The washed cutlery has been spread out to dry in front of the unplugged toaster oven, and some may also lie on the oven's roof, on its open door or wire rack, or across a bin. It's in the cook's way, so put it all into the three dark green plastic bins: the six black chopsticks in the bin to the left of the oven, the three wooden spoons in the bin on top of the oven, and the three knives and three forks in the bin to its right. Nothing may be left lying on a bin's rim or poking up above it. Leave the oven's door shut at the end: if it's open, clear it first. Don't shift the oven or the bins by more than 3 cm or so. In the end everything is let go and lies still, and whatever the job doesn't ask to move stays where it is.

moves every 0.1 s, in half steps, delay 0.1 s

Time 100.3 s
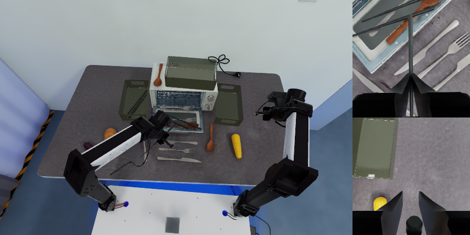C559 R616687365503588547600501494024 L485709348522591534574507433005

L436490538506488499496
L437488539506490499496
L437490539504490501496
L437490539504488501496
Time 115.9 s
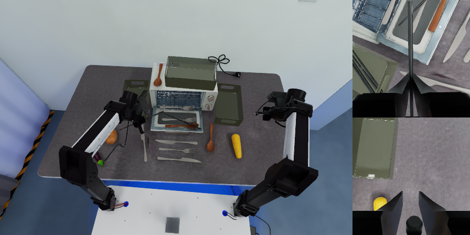C559 R616687365503588547600501494024 L462705368528589535547519414005

L454494506497452497496
L454494512495452496496
L455494515495452496496
L456492529498452496496
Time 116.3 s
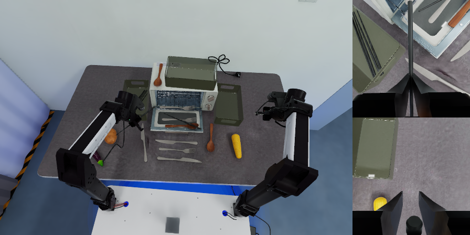C559 R616687365503588547600501494024 L455705368520591537567515427005

L456494541497454497496
L462492559498464499496
L469492570500474500496
L478492578502486501496
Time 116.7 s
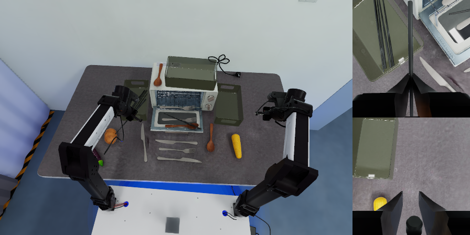C559 R616687365503588547600501494024 L448704378513591539584511446005

L482494579502490501496
L488494578500494503496
L491494575
L492496576
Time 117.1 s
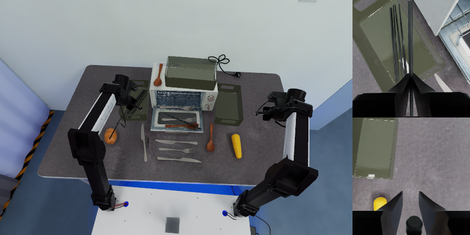C559 R616687365503588547600501494024 L446704393511592539586511450005

L493498575499498502496
L496506574
L497512570496502499496
L499534558
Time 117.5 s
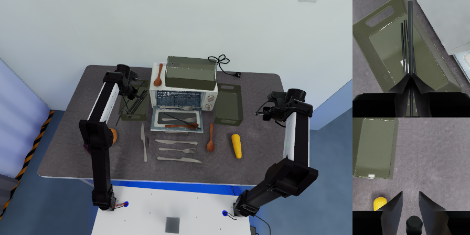C559 R616687365503588547600501494024 L446704408511592538586510450005

L499554546493500499496
L500568531491498498496
L500574518490498500496
L498568512492496501496
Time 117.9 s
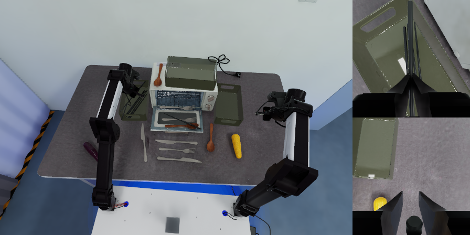C559 R616687365503588547600501494024 L445715414512594533586506450005

L498556512494496501496
L497546510497496500496
L496528507
L496522507499498502496
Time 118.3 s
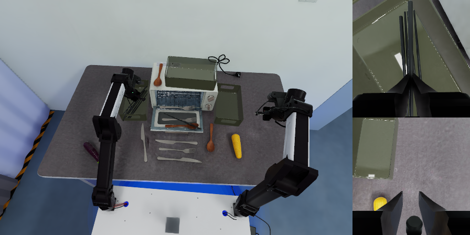C559 R616687365503588547600501494024 L445726414512595527587503450005

L498520509
L497524503496498502496
L497522503
L497518503
